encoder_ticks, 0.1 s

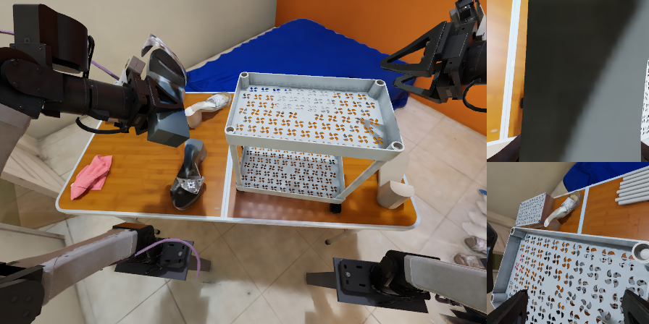R joints -4 77 97 -68 -43 15, 309 -213 389, 53 66 -54, 22 -71 -67, 67. L joints -1 65 81 -70 35 -31, 252 212 328, 48 -58 -66, 13 -70 70, 44. Camera -28 11 620, 50 10 -86, 11 -99 -5
2007,2926,3155,1277,1554,2217,67,2041,2786,2966,1255,2447,1690,44

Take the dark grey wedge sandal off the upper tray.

2046,2917,3118,1378,1485,2307,67,1999,2806,3004,1354,2540,1622,0
